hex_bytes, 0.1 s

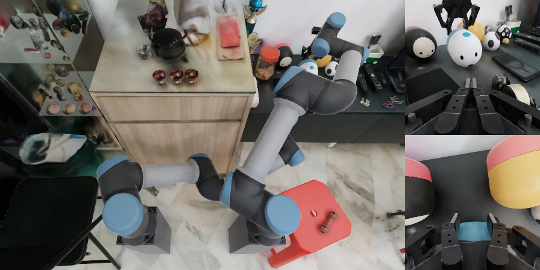R 613 881 1016, 4 97 24, 99 0 -17, 41. L 517 887 771, 51 35 79, 84 0 -54, 1. Camera 1104, 2 86 51, 100 -2 0

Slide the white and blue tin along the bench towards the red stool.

7C28097EE7FE7F2811835800800800800800800FFC
